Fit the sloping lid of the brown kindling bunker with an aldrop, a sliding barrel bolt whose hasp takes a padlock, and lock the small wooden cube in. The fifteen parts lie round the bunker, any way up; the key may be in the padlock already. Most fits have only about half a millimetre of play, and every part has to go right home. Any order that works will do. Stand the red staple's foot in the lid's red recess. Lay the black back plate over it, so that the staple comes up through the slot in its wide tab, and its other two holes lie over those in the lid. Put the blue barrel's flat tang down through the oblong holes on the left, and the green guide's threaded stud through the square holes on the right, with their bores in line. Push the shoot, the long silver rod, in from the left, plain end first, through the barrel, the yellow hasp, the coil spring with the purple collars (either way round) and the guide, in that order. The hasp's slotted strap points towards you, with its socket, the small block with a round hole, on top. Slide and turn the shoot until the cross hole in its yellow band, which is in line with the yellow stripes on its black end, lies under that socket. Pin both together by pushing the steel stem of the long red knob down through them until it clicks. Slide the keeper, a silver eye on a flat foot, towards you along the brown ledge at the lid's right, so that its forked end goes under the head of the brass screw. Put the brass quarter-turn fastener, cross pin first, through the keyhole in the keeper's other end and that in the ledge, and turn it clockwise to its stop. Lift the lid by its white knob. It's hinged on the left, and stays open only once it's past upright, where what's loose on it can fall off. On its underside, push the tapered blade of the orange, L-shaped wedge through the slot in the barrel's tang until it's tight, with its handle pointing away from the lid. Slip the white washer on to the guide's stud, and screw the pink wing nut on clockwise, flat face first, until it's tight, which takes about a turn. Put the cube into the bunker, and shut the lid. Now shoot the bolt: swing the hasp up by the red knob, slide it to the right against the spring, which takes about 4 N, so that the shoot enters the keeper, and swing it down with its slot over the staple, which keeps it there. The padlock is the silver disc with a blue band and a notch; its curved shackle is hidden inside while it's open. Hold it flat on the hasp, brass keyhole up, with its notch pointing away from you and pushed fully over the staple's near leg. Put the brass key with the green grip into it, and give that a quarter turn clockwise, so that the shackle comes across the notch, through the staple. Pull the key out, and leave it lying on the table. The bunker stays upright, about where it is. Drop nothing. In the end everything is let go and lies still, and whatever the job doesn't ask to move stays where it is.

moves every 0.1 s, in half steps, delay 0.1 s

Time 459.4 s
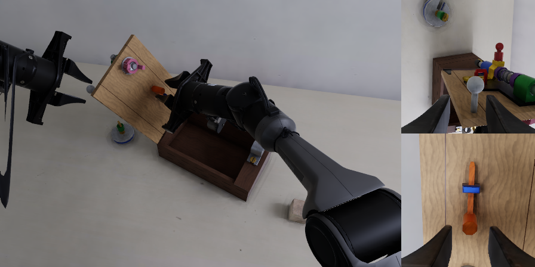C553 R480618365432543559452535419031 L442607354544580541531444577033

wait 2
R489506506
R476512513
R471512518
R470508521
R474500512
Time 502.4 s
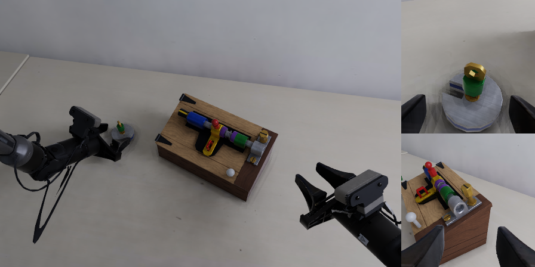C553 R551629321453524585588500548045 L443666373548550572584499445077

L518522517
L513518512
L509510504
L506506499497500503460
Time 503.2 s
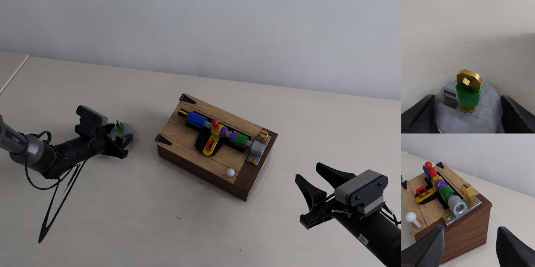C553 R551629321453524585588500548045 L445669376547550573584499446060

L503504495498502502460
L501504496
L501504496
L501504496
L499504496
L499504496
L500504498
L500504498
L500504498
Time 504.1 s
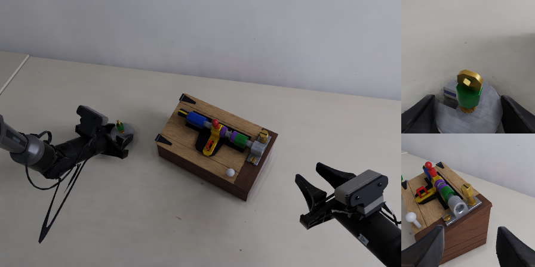C553 R551629321453524585588500548045 L445669376547550573584499446060

L500504498
L500504498
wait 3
L500472498
L499442496
L538402498510516498490
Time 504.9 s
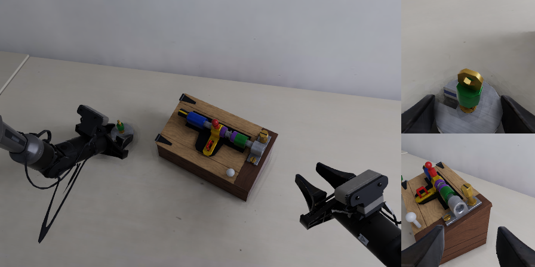C553 R551629321453524585588500548045 L445668374546554570583501445060

L579360504525530491490
L623338500539548483490
L645330491547560482490
L656340467547568482490
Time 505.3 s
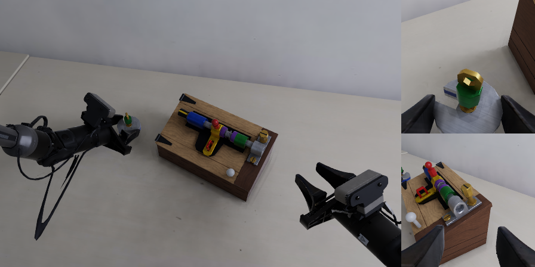C553 R551629321453524585588500548045 L458653372560548564569509428060

L660348445545574482490
L658370415538582486490
L655388391532586487490
L634420373523586491490
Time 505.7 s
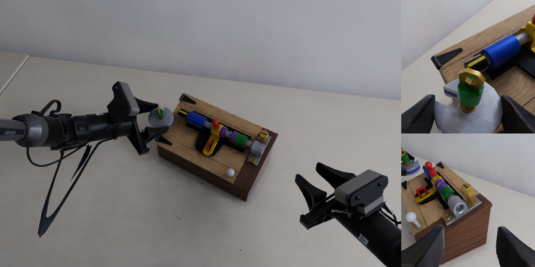C553 R551629321453524585588500548045 L482639361583538540533524409060

L618444364515586495490
L590470385509570496490
L569492410503556497490
L545508452499534494490
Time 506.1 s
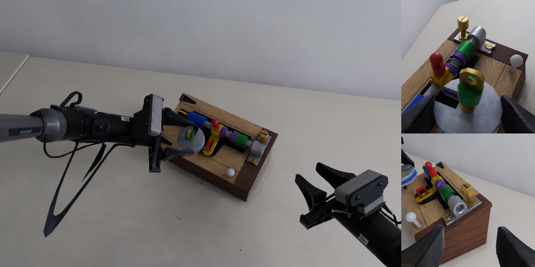C553 R551629321453524585588500548045 L497638343591540506493531405060

L529512484496518491490
L520502500497508488490
L519492504499504486490
L517482503497502486490
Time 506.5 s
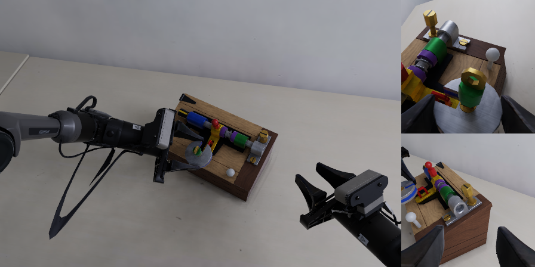C553 R551629321453524585588500548045 L499645341590543499485530406060

L515472503497500486490
L515462503497500484490
L515460503497500484490
L515460503497500484490
L515460503497500484490
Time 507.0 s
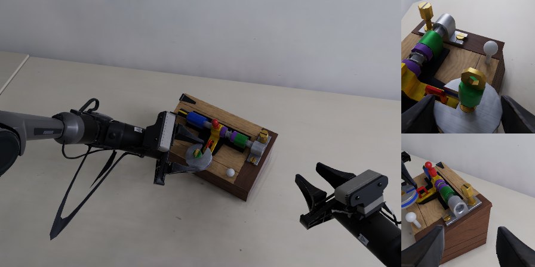C553 R551629321453524585588500548045 L499646341591542499485530406060

L513466501497500486490
L510476498498500492490
L505488497
L502494498
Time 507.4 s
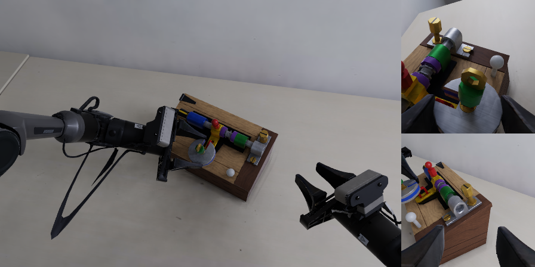C553 R551629321453524585588500548045 L501643341593537499487530405060

L500494498
L500494500
L500496500
hold
hold
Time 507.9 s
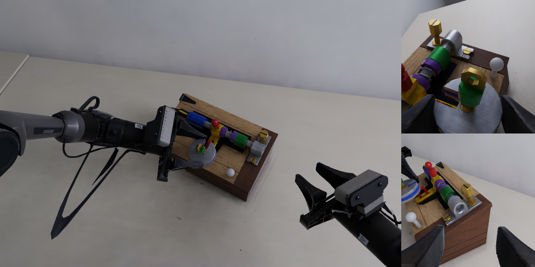C553 R551629321453524585588500548045 L501642341593537499487530405060

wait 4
L501510506498502498490
L500518510
L501526514494502499490
L499536515492502500490
